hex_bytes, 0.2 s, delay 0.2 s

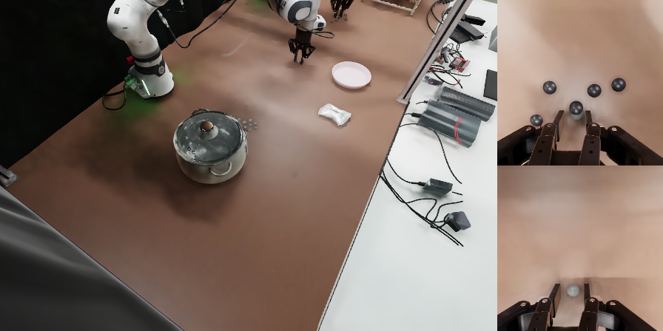R 258 841 1183, 0 100 0, 83 0 -55, 34. L 536 843 1616, 0 100 0, -97 0 -26, 32. Camera 855, 0 84 54, 100 0 0

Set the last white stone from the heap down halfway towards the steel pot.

7FC7FC805800800800FFF8028047F78038067FAFF3
